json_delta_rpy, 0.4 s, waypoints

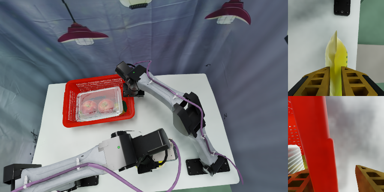R 381 21 74, 14 14 -98, -3 -99 -15, 48. L 50 -50 204, -12 -37 -92, -99 -5 15, 12. Camera 32 -19 803, 42 -3 -91, -9 -100 -1

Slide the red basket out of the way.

{"right": {"position": {"x": -10.2, "y": -1.6, "z": 43.8}, "rotation": {"roll": 2.6, "pitch": 0.4, "yaw": 2.5}}, "left": {"position": {"x": -0.1, "y": 0.6, "z": -0.2}, "rotation": {"roll": 0.2, "pitch": 0.0, "yaw": 0.0}, "grip": 0.00}}
